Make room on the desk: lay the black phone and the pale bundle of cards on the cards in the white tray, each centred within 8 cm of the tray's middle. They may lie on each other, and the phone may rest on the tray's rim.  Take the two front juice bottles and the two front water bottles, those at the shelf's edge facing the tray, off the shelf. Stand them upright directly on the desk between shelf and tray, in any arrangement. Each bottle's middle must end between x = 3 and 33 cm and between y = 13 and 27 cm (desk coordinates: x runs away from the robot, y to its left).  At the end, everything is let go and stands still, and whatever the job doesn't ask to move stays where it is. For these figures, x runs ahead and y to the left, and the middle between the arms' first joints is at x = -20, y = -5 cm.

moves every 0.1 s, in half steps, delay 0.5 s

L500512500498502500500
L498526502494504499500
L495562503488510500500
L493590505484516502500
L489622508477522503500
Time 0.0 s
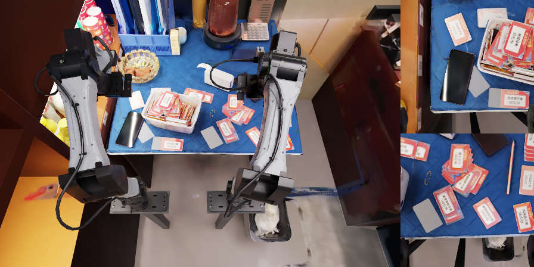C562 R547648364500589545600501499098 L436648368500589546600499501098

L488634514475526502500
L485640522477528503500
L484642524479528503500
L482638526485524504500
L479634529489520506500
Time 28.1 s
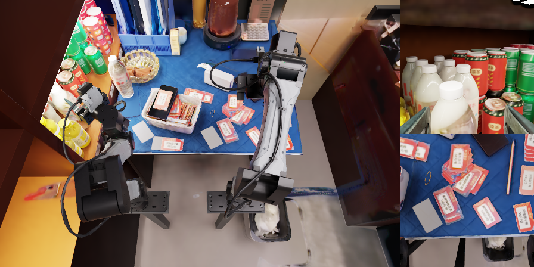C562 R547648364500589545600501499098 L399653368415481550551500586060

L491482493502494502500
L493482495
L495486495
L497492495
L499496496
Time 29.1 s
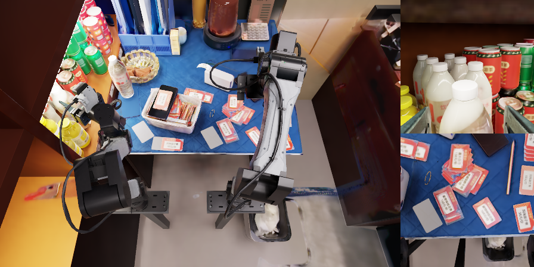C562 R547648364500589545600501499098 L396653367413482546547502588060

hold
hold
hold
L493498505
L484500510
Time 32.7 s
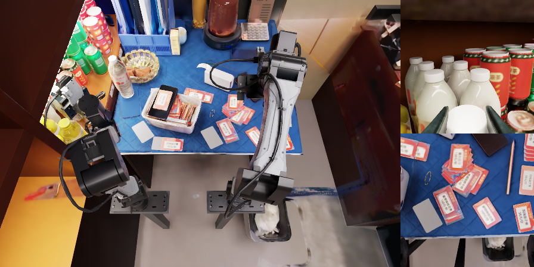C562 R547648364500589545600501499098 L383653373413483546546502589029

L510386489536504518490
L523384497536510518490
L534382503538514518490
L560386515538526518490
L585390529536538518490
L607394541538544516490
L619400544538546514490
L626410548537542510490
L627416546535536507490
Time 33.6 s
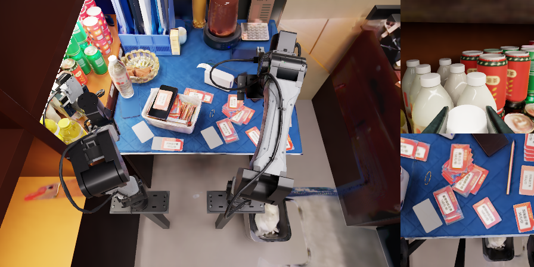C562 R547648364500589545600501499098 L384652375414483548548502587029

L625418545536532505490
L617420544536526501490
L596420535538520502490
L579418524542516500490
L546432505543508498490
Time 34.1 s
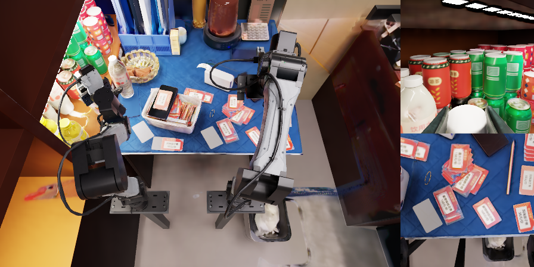C562 R547648364500589545600501499098 L404650388430481569570501571029

L523446493543502498490
L505454483543498498490
L499458478543496498490
L498456471540498500490
L498450471538498500490
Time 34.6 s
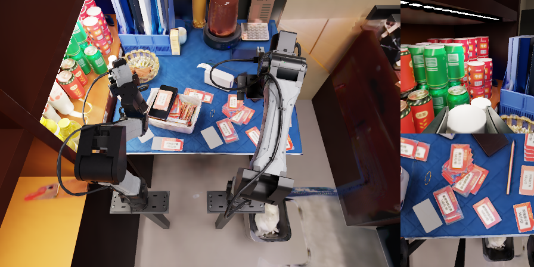C562 R547648364500589545600501499098 L427655401446484583583502555029

L500462472528498500490
L500476476520496501490
L497494479510496502490
L498506484502496502490
L498502486502496502532
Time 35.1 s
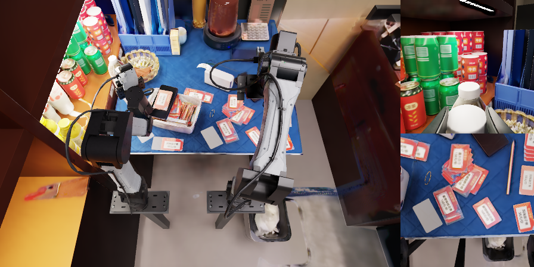C562 R547648364500589545600501499098 L429662403446483583584501555029

L498502486502496502532
L498502488502496502527
L498510490
L499516492494498501500
L499520492492498501500
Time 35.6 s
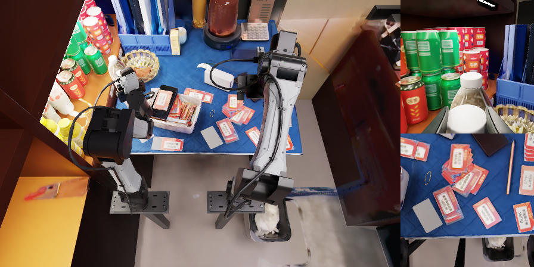C562 R547648364500589545600501499098 L429665402446484582583501555031

L505516483488498498500
L512506475486498496500
L527486454477498488500
L534470434472498482500
L515482415463488474500
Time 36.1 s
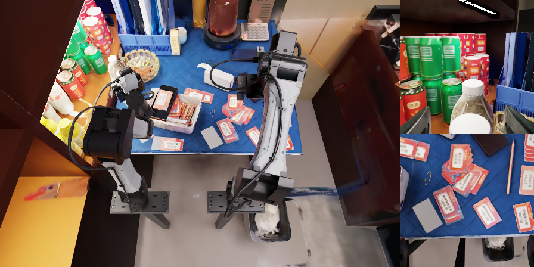C562 R547648364500589545600501499098 L429663401445481581583499556060

L486514407454476473500
L444554400442460469500
L417566392440450469500
L398564375443444465500
L388558362447438462500
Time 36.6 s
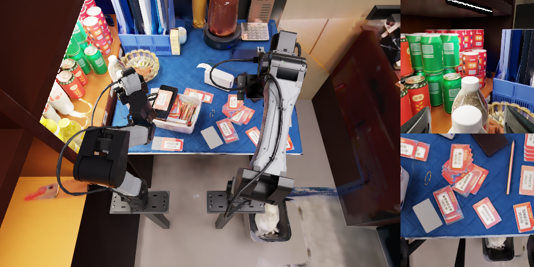C562 R547648364500589545600501499098 L434657393446488583584498555060

L388554360454434459500
L394550360460434457500
L403548378469432463500
L415544396477434468500
L442536428484448475500
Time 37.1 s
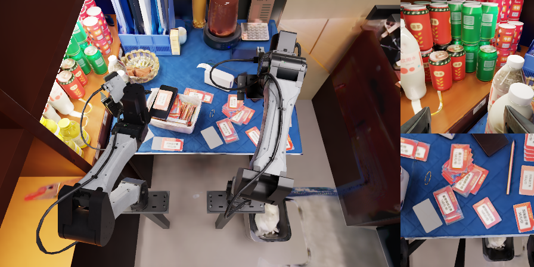C562 R547648364500589545600501499098 L424658375429519568569497572060

L459522447493460483500
L481506465500476490500
L492496474501484494500
L497494481501490496500
L496492485500492498500
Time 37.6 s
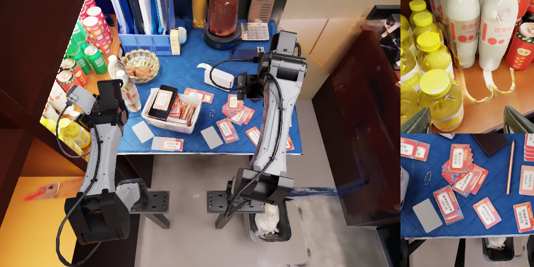C562 R547648364500589545600501499098 L401665354415547524528502596060

L496492487
L496492489
L497492491
L497494491
L499498494
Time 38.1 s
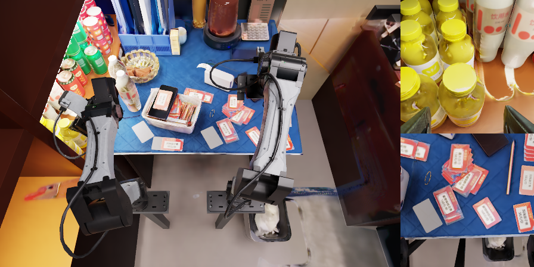C562 R547648364500589545600501499098 L400667351415551517520502598060

L499498496
hold
hold
hold
hold
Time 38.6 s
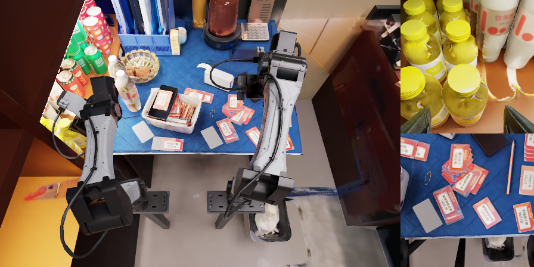C562 R547648364500589545600501499098 L399666350415551515518502598060

hold
L490502500
L481506503
L467516507
L458528512
L455540517498508498500
L458546522497510495500
L468538527499512496500
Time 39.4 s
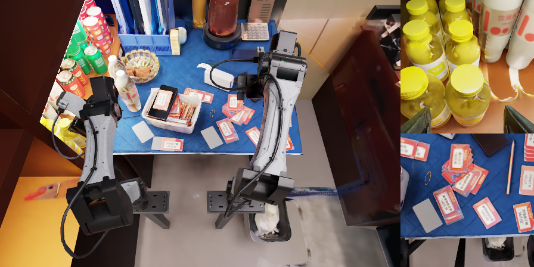C562 R547648364500589545600501499098 L398665349415551513516501599060

L475532529500512498500
L488524523502512498500
L497520518500512498500
L502518514501510496500
L502518510501508496500
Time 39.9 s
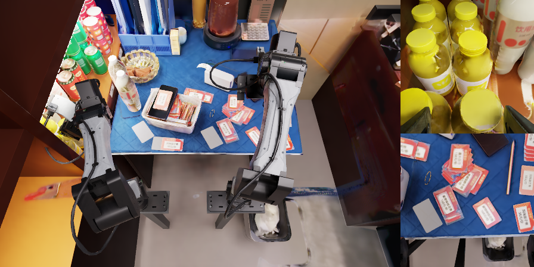C562 R547648364500589545600501499098 L388669349414550510512502599060

L503520509501508496500
L505518509499508496500
L505516507499506496500
L503508505
L502504502
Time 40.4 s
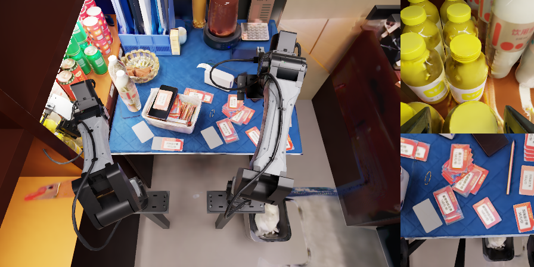C562 R547648364500589545600501499098 L386670351414550512515501599060

hold
hold
hold
hold
L500500500500500500460
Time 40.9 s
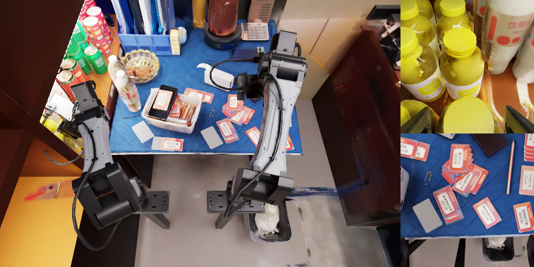C562 R547648364500589545600501499098 L387672352415551515518501598060

L500500500500500500460
L500500500500500502460
L500500500500500500464
L500500498500500500464
L500500498500498500464
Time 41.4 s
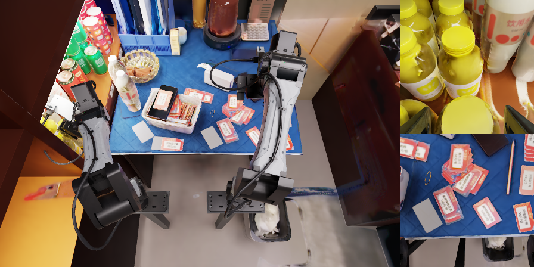C562 R547648364500589545600501499098 L387672352416551515518501598051

L496486501505498505490
L491470505511496510490
L487448506514494512490
L485426508520492517490
L492418515520496517490
L499412522520500517490
L522412544520514515490
L544414567522526515490
L569420591524536516490
L583422604526540514490
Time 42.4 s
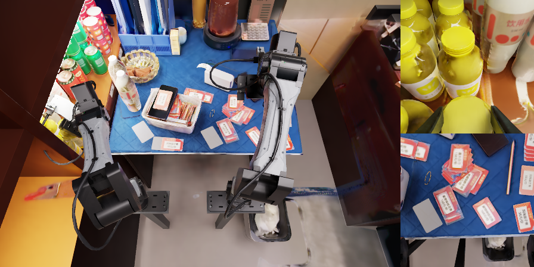C562 R547648364500589545600501499098 L387672352416551515518502598037

L592424613526540512490
L595426620529536510490
L584432616529530508490
L575436608531524507490
L545454580534512505490
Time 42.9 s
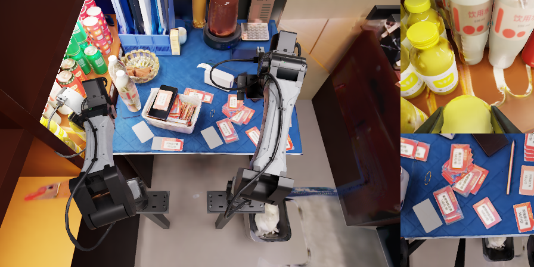C562 R547648364500589545600501499098 L396671360419552527534504594037

L523468562536506505490
L506480543536498505490
L499494532532496505490
L500490528528496504490
L499476530530496505490
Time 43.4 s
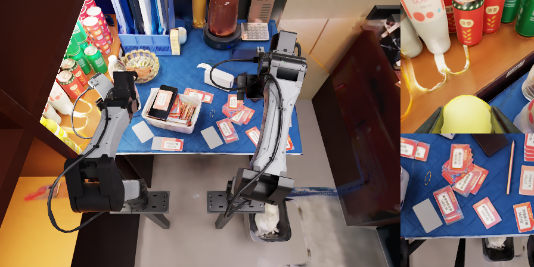C562 R547648364500589545600501499098 L416674378430553547559506581037

L502472527526498504490
L505478523520500503490
L506490515510500500490
L509504507502502498490
L509504507502502498528
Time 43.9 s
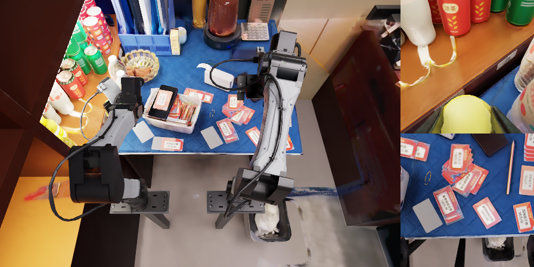C562 R547648364500589545600501499098 L418683380431553550561504579037

L509504507502502500528
L509502507502502500525
L509502507
L507502505
L507502505
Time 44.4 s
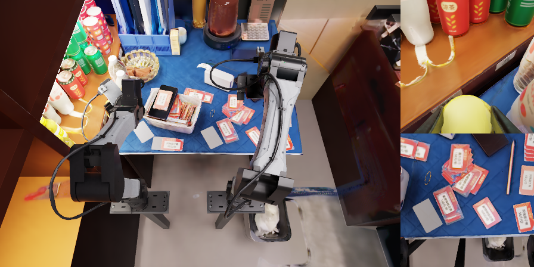C562 R547648364500589545600501499098 L418684381431551551561502579039

L510490498500498500500
L516478490
L522450473500486500500
L526418460502476500500
L498406435508460503500
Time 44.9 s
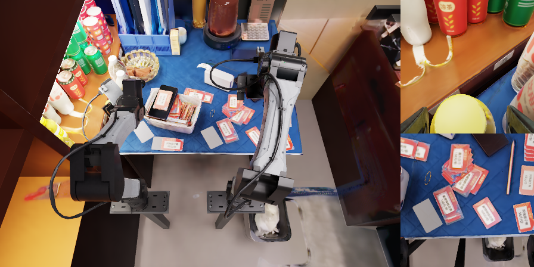C562 R547648364500589545600501499098 L419684382432551552562502579063

L464418407505444507500
L418444372500426510494
L396454357496416514494
L384456347496408516493
L388458347495408517500
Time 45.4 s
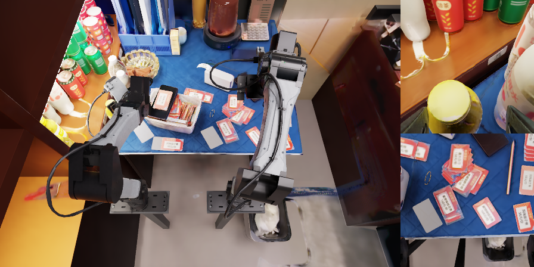C562 R547648364500589545600501499098 L424679381431552550559501581063

L404468358494414515500
L421476367492418513500
L447480395493436509500
L466480418493452507500
L484478445495474507500
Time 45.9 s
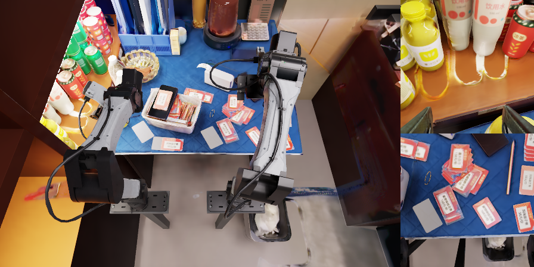C562 R547648364500589545600501499098 L408669359413548511512498599056

L492476462493486505500
L496478475493492505500
L495478479491496505500
L495478481491496505500
L495478481489496504500
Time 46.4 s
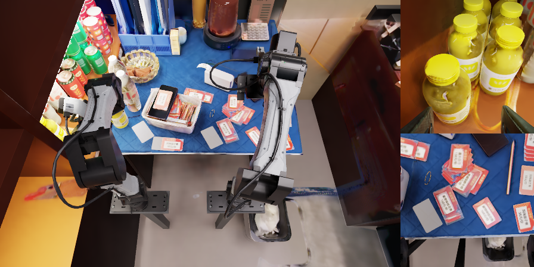C562 R547648364500589545600501499098 L397669344414545477474499597055

L494482483491498503500
L496488487492498501500
L499496492494500499500
L501496496
hold
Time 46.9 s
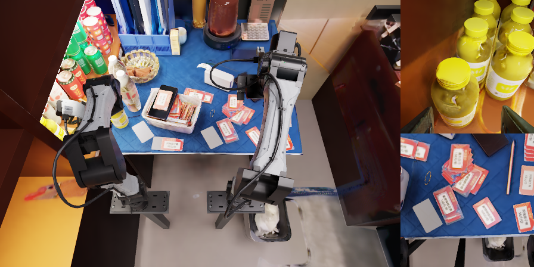C562 R547648364500589545600501499098 L397668342414544474470498595055

hold
hold
hold
L492504497500498500500
L485510494
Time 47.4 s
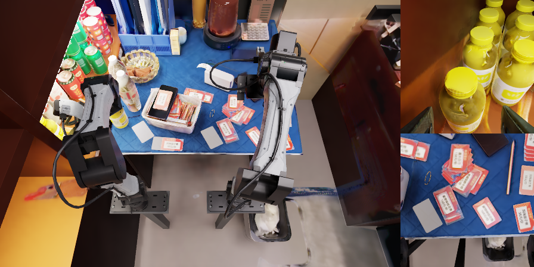C562 R547648364500589545600501499098 L396666340414543472469501595055

L470520487502494500500
L458528485502492500500
L454532483502494500500
L453530489
L462526494
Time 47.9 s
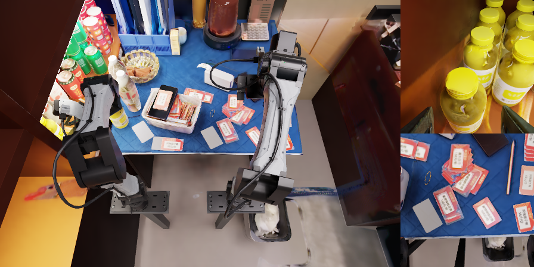C562 R547648364500589545600501499098 L395666340414543471469502595055

L467520501506504503500
L478512509506504503500
L488510510506504503500
L495508509506504503500
L497508504
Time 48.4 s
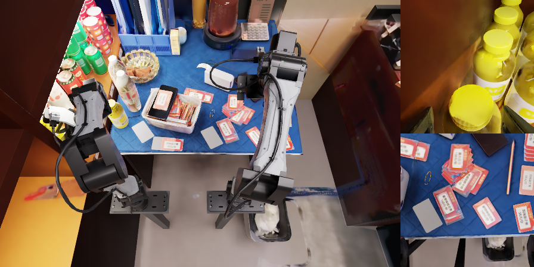C562 R547648364500589545600501499098 L388671335417543465463504593055

L500506502
L500506500
L500506500
L500504502
hold
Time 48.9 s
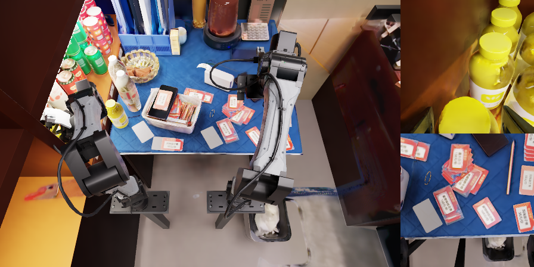C562 R547648364500589545600501499098 L384672335416543466464503593055

hold
hold
hold
L500502498500500500460
L500502498500500500460
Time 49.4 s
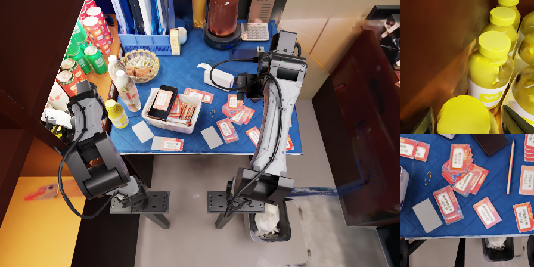C562 R547648364500589545600501499098 L384672335415543468465501594055

L500502500500500498464
L500502500498500498464
L500502500498500498464
L498490500499498504490
L494480499501498508490
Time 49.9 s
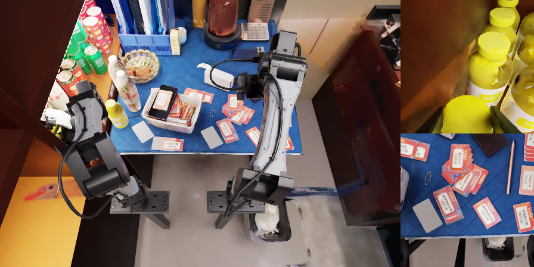C562 R547648364500589545600501499098 L384672335415542468465501594037

L492460499500498512490
L490442498502496516490
L495434503502500516490
L501428508501506518490
L522434526505520519490
L543440537506534517490
L570450557507550517490
L585462566506556515490
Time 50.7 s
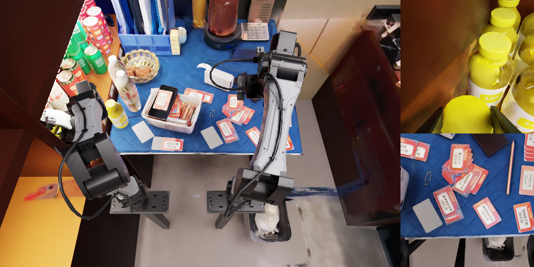C562 R547648364500589545600501499098 L384672335415542467465501594037

L597470578504556515490
L602472584506552513490
L604474585508546513490
L603476578508540511490
L588480570510532512490
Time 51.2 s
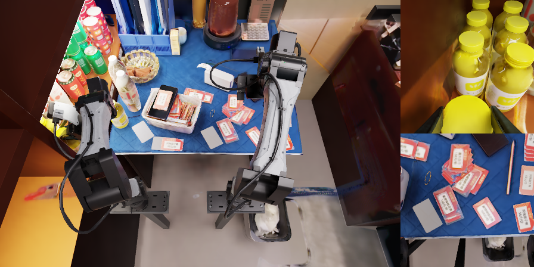C562 R547648364500589545600501499098 L393667341410542486485500599037

L574480562514526512490
L544494543519514511490
L523510532519506511490
L507522521519500511490
L502528516514500512490
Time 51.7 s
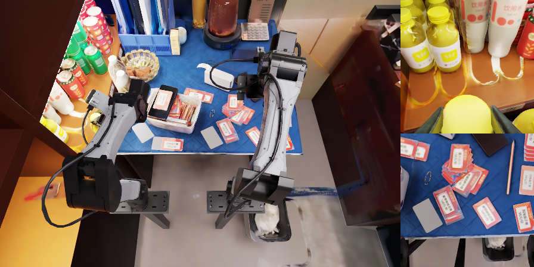C562 R547648364500589545600501499098 L416670357412542520524504597037

L502514516517500511490
L503500521519500511490
L505498519515500508490
L506502513509502505490
L507506507506502503490
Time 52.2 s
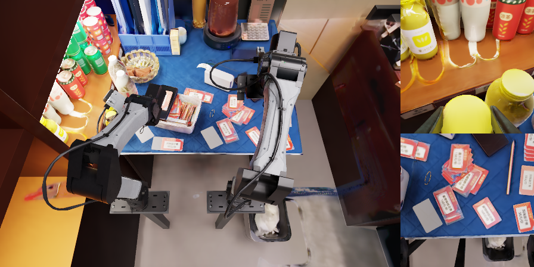C562 R547648364500589545600501499098 L424678362414543529533504594037

L509508505502502498490
L509502507504502499528
L509502507504502501528
L509502507502502500525
L507502505
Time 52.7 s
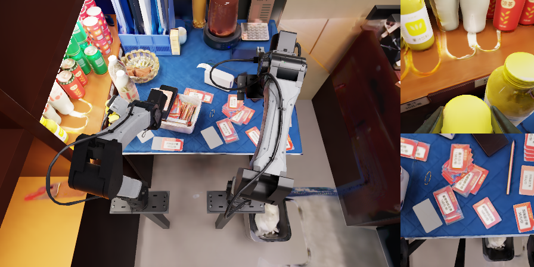C562 R547648364500589545600501499098 L424684362415543529533503594037

L507502505
L507502505
L516490500502502498500
L523476497501500496500
L542440488498506490505
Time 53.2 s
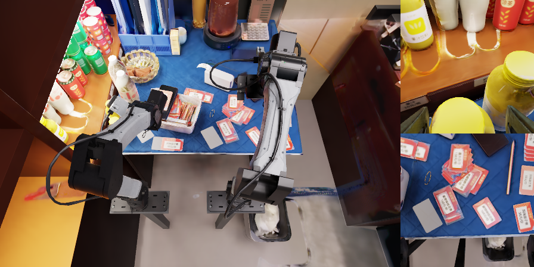C562 R547648364500589545600501499098 L424684363415543529533502594063

L556408478494510485505
L557400468486530476515
L545402456477546468513
L529412454467560467520
L532422464460572470514
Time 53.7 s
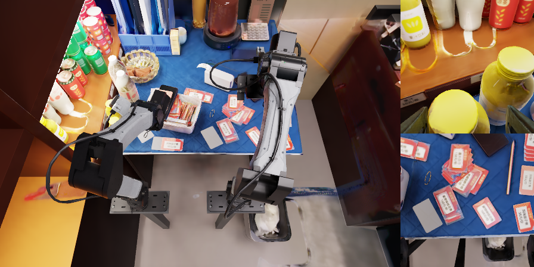C562 R547648364500589545600501499098 L428681363416544532536500593065

L534448479461568478513
L530470486462558486506
L526494492471542492500
L517500494481526495500
L511502496488516496500
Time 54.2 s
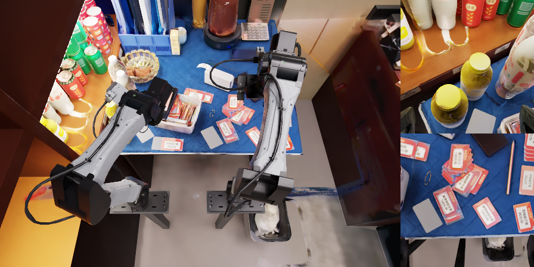C562 R547648364500589545600501499098 L437660359437559551559493581092

L507496497495508495500
L504494499499506496500
L502492500
L502492502
L502492500
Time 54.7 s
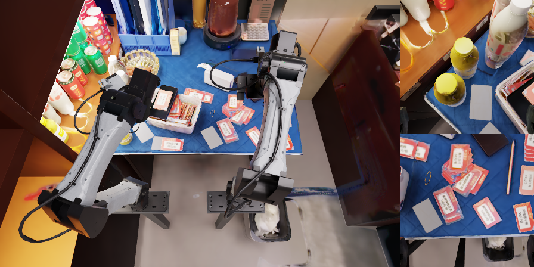C562 R547648364500589545600501499098 L441657357452570553575502566097

L502494500
L500496500
hold
hold
hold
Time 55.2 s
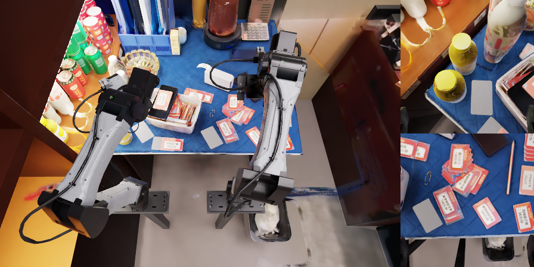C562 R547648364500589545600501499098 L441657357454572552577503564097

hold
hold
hold
hold
hold
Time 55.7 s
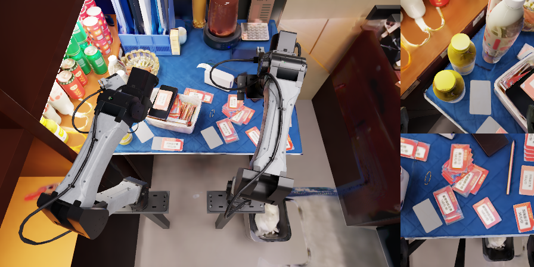C562 R547648364500589545600501499098 L441656357455572553577502563097

hold
hold
hold
hold
hold
